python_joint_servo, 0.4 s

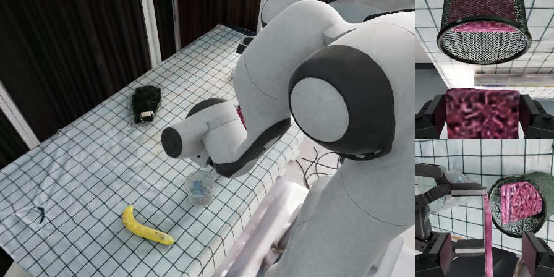R joints -17 -20 31 -151 57 124 -72, 376 -42 226, -4 57 -82, 2 -82 -57, 55. L joints 17 -5 -29 -155 -84 125 -81, 371 15 165, 3 -81 -58, 100 4 0, 56. Camera 18 548 880, 42 -48 -77, -75 -66 -1
right.servo_j([-0.294, -0.342, 0.544, -2.636, 0.997, 2.164, -1.250])
right.gripper.move(0.055)
left.servo_j([0.297, -0.083, -0.515, -2.699, -1.466, 2.186, -1.419])
left.gripper.move(0.056)

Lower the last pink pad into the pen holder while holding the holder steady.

right.servo_j([-0.278, -0.350, 0.537, -2.654, 1.019, 2.180, -1.274])
left.gripper.move(0.016)
